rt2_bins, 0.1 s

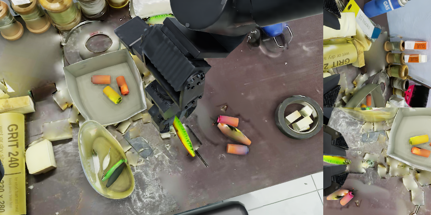R 332 -74 141, -7 -2 -100, 37 -93 0, 16. L 374 331 144, 79 -22 -57, -26 -96 0, 82. Camera 167 -3 767, 30 -8 -95, -26 -97 0

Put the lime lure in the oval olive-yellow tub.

0 126 138 131 131 120 129 251 128 128 128 128 128 128 0
